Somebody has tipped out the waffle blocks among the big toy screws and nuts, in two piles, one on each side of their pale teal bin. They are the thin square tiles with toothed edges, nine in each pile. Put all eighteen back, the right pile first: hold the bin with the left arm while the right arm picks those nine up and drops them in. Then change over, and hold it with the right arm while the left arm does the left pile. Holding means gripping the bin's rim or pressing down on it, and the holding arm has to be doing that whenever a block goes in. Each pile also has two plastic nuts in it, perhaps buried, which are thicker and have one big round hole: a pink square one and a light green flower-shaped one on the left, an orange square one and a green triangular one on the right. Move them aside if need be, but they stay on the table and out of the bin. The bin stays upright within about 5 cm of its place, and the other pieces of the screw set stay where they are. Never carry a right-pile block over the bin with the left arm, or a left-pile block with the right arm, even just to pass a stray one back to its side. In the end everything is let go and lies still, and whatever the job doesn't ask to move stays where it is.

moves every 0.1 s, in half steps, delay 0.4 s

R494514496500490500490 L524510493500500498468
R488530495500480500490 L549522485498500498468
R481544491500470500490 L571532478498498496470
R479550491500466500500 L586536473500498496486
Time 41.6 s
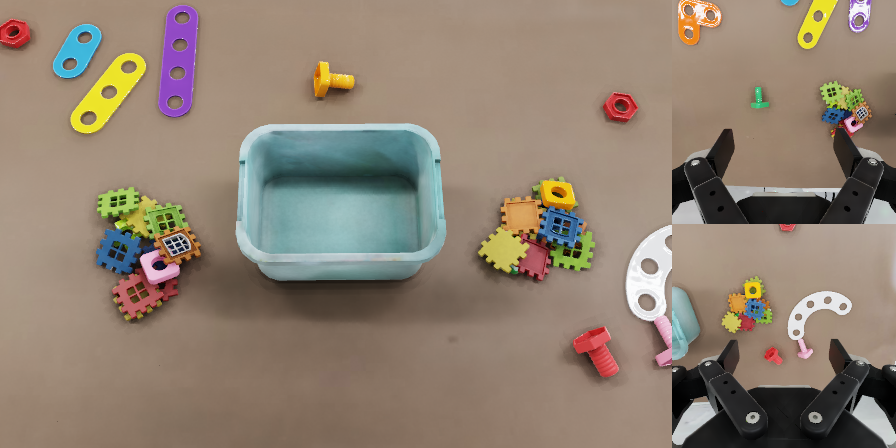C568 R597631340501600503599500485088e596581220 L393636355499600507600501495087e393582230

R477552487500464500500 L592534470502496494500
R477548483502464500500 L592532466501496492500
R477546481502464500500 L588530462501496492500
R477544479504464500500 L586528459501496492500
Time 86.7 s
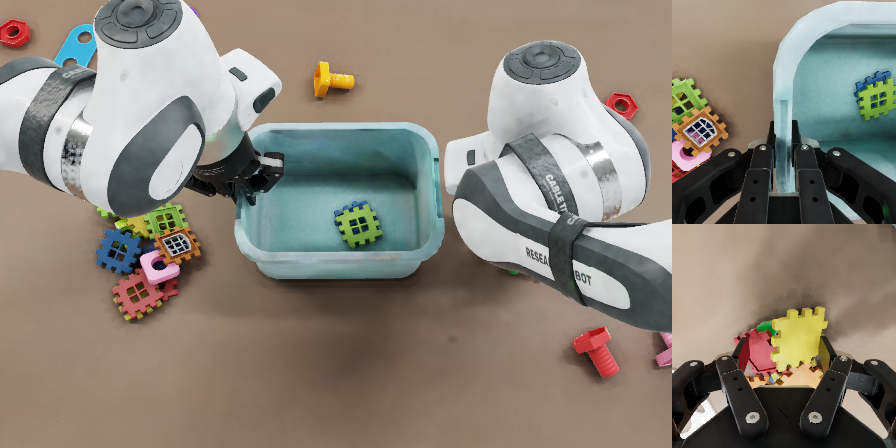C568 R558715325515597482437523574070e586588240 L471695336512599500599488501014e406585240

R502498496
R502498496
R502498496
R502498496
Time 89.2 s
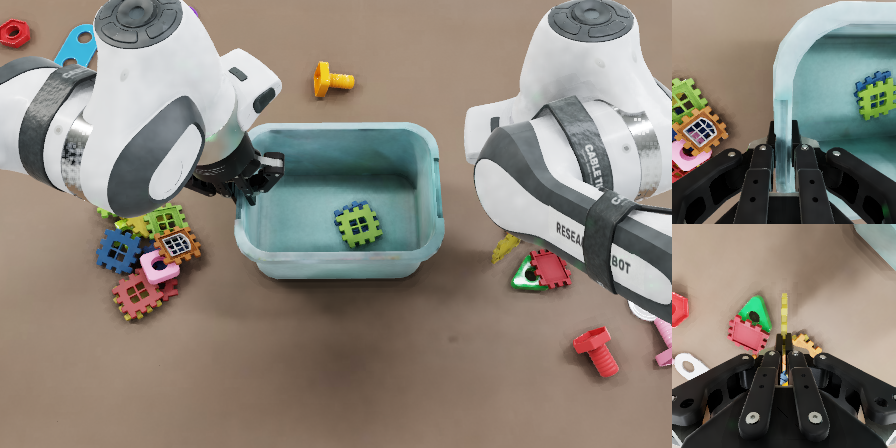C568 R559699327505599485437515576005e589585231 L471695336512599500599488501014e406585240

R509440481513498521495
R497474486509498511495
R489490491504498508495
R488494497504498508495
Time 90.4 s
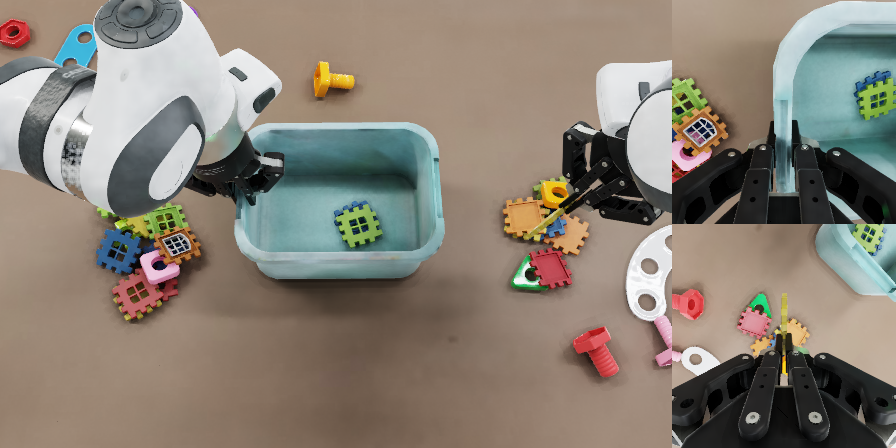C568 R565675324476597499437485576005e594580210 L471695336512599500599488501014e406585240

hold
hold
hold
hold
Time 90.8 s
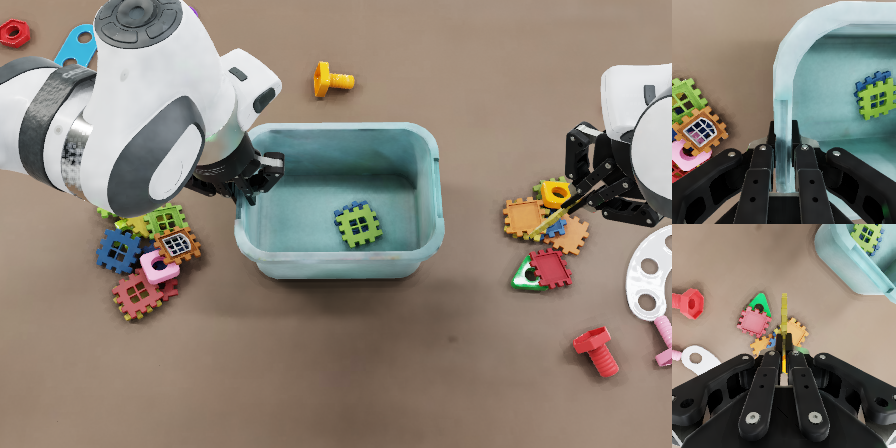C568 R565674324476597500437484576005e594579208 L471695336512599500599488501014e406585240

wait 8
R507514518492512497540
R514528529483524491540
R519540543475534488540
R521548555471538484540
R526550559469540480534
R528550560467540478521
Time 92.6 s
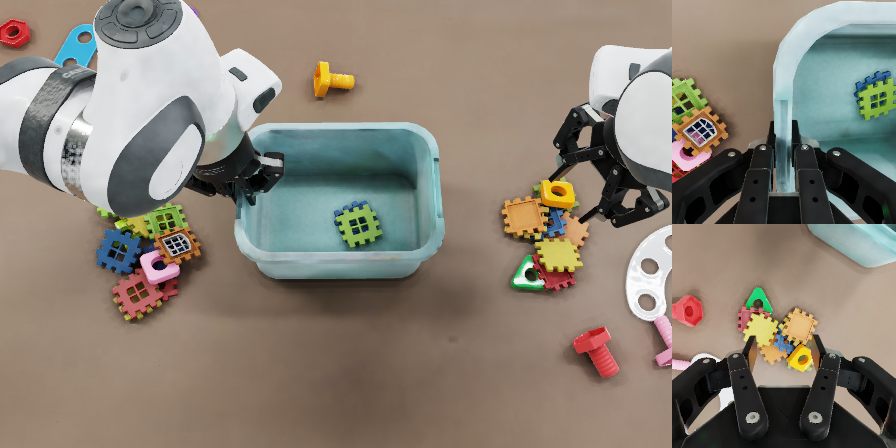C568 R568681329479598493454496589060e594581219 L471695336512599500599488501014e406585240

R534544556472542472500
R536544556472542470500
R535548554474540468500
R535552550474540468500
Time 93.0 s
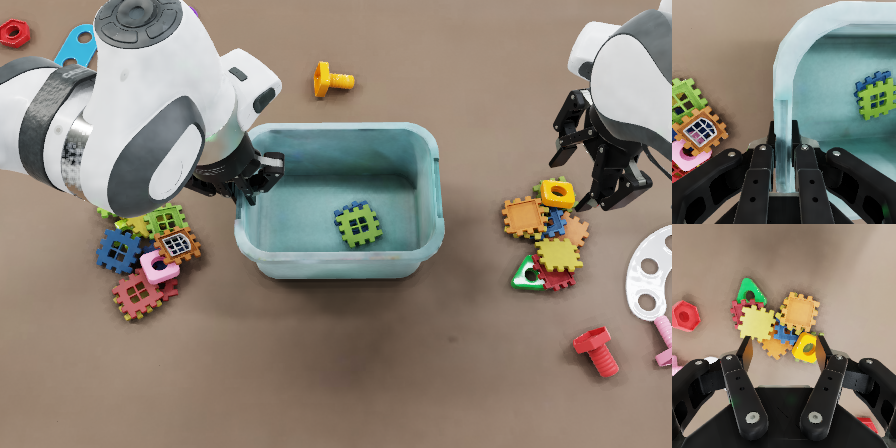C568 R571688336485597483472512595065e593585233 L471695336512599500599488501014e406585240

R530558538480530471500
R526562528484522475500
R521546519489512481500
R518540507493506482500
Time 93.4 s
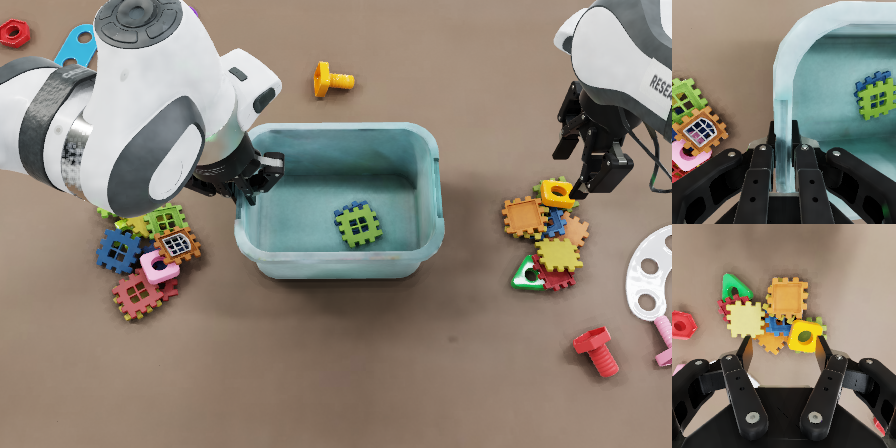C568 R574695342489596474493525597065e593591246 L471695336512599500599488501014e406585240

R516532501495504484500
R516530497497504484500
R514526499499502486500
R516528499499502486500
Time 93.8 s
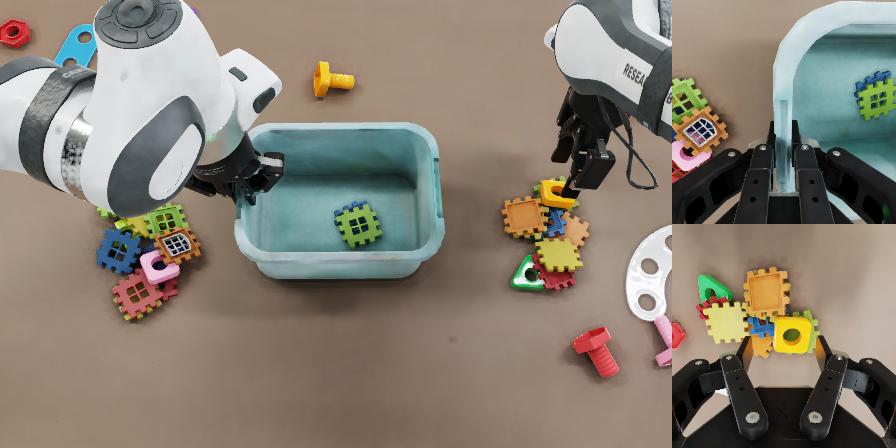C568 R575704346492595468505532595065e593597255 L471695336512599500599488501014e406585240

R516528497499502486500
R516530495499502486500
R516528495501502486500
R516528493501502486500
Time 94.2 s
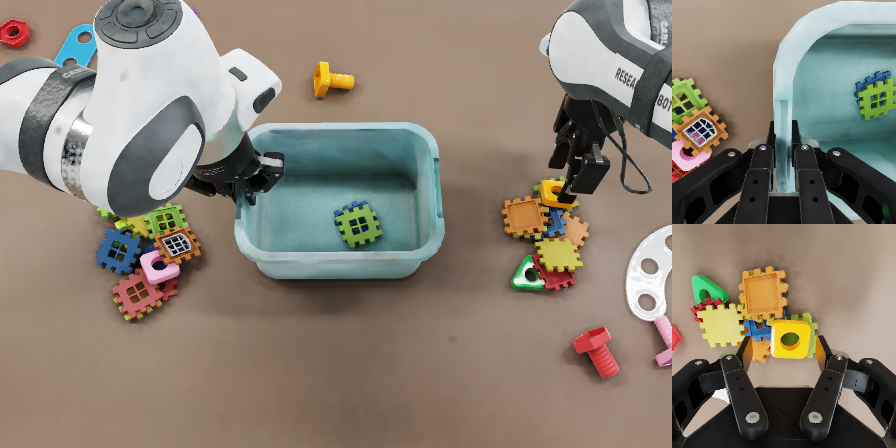C568 R575707345492594467505533594065e593598256 L471695336512599500599488501014e406585240

R516528493501502486500
R516524493499502486500
R516518495499502486500
R516514497499502486500
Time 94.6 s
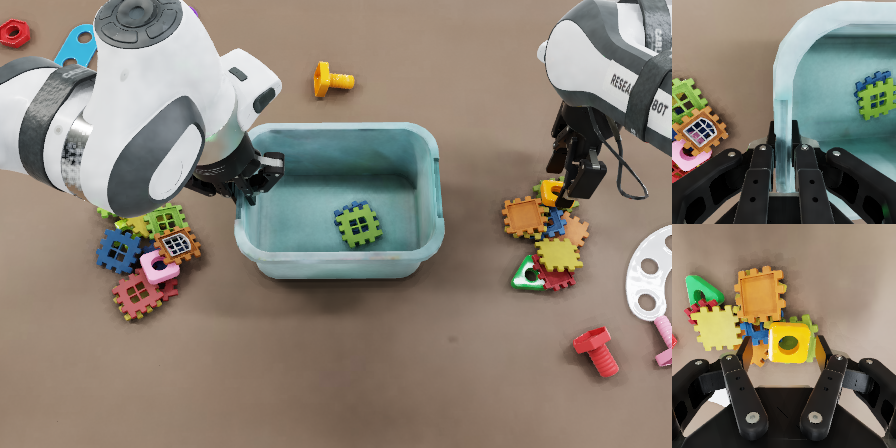C568 R575709345492594467506534594065e593598257 L471695336512599500599488501014e406585240

R514510499501502486500
R514510501501502486500
R510510499501500488500
R506506500499500492500
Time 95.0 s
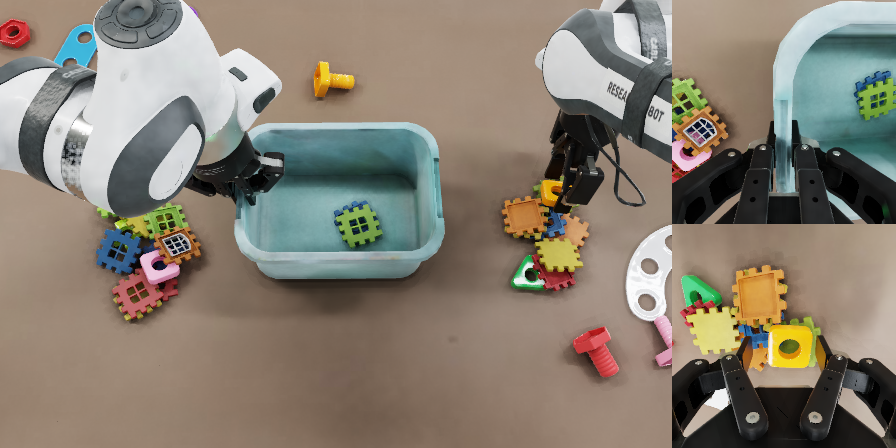C568 R575711344492594467506534594065e593598257 L471695336512599500599488501014e406585240

R504504500
R504502502
R504500502
R502498502
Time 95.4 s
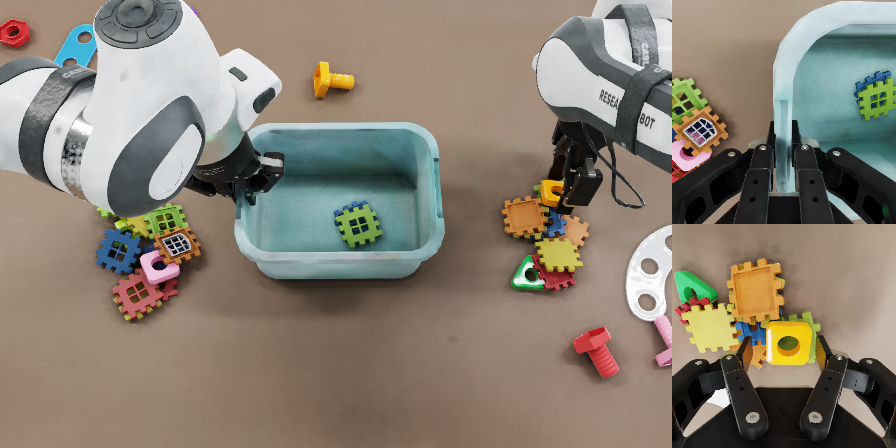C568 R577712344497594467508533594065e592599257 L471695336512599500599488501014e406585240

hold
hold
hold
R500498502500500502480
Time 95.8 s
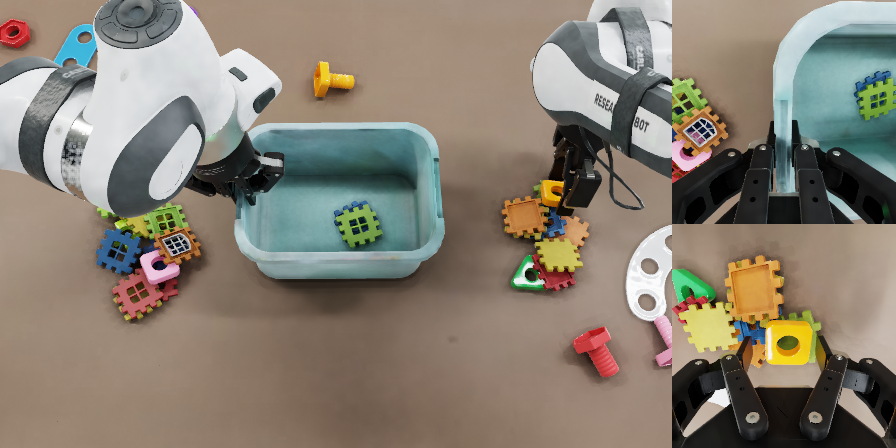C568 R577713344498594467508533594065e591599257 L471695336512599500599488501014e406585240

R498498502500500502480
R498500502500500502460
R500500500500500502475
R500500500500500502479
R500500500500500502480
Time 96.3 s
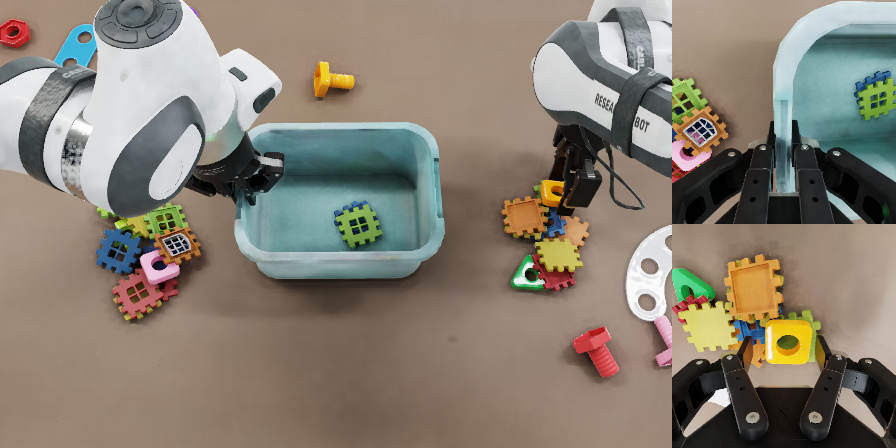C568 R577713344498594467509533594056e591599257 L471695336512599500599488501014e406585240

R500490500500500502480
R498480500
R502454506
R507428510504498502490
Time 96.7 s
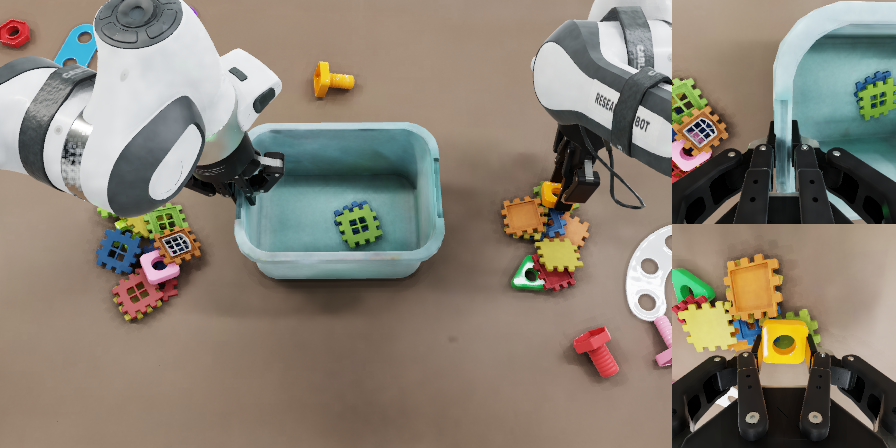C568 R577713344498594467509533594043e591599257 L471695336512599500599488501014e406585240

R526426524514498499490
R544434537526498496490
R557458541530498496490
R559480538530496496490
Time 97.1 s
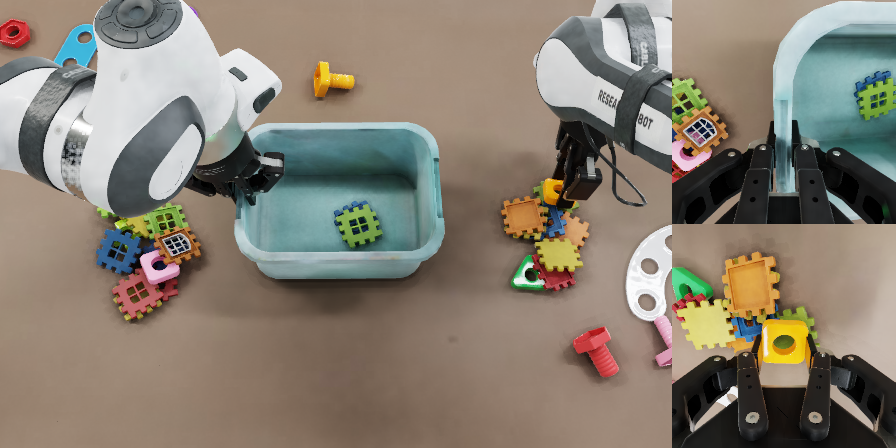C568 R578711345498595468509532594043e592598257 L471695336512599500599488501014e406585240

R554498525526496496490
R537502508518496497490
R528500500514496495490
R524496498514496495490
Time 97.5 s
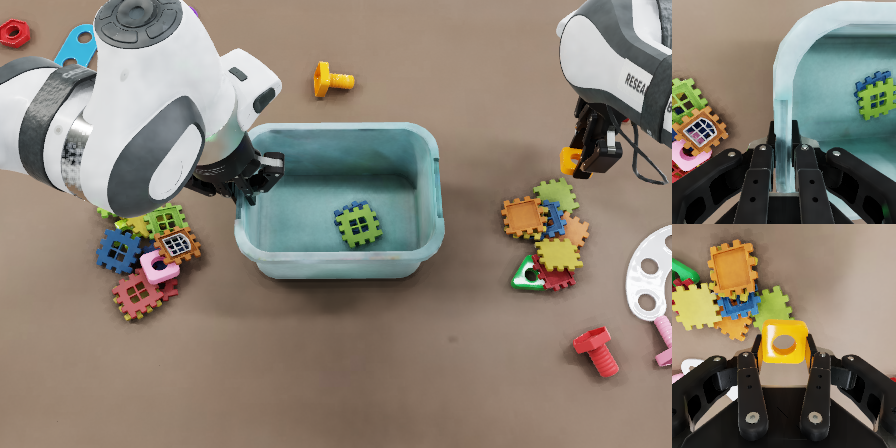C568 R583703353498598480510520597043e593596254 L471695336512599500599488501014e406585240

R524492500514496495490
R524490498512496497490
R524490497512496497490
R522490495510496497490
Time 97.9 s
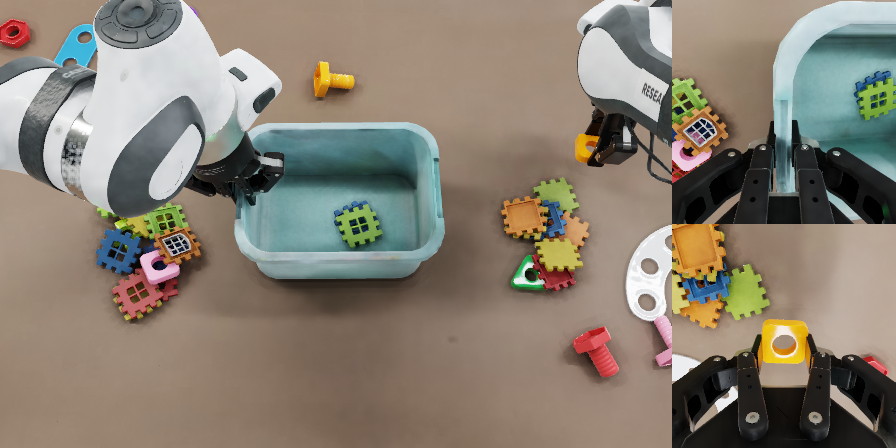C568 R589705358499599489511511599043e595596253 L471695336512599500599488501014e406585240

R522490495510496497490
R520490493510496497490
R515490489508496498490
R513490485504496498490
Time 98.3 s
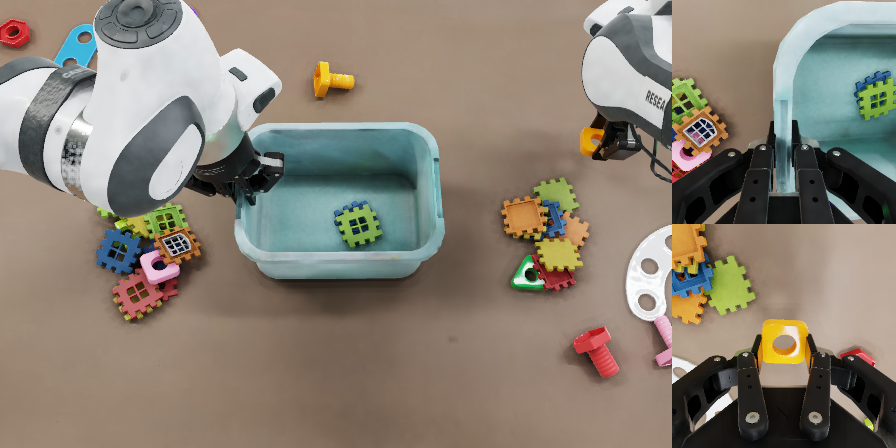C568 R591705361500600495511505599043e595595253 L471695336512599500599488501014e406585240

R509488481502494498490
R507488484502494498490
R507488484502496498490
R507488484
